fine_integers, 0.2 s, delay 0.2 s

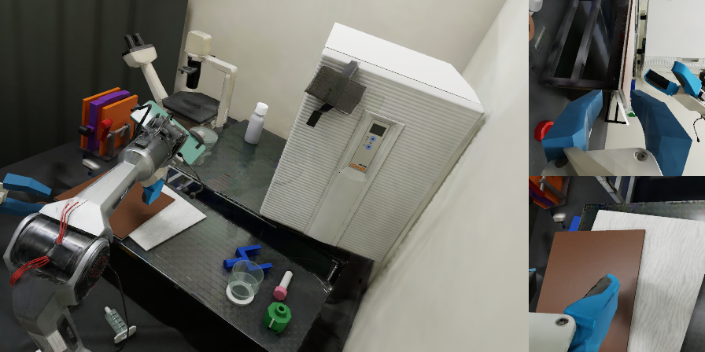R 351 -102 246, 45 46 -77, 12 -88 -46, 65. L 236 60 158, 62 -77 -18, 12 -13 98, 34. Camera -253 -536 786, 83 21 -51, 40 -87 29
35118,-10164,24568,-25660,-25,-6559,6454,23581,5998,15783,16670,6026,4837,3435

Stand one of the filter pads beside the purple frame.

34869,-10118,24586,-25527,231,-6558,6474,24445,6299,16106,16627,6107,5164,3372
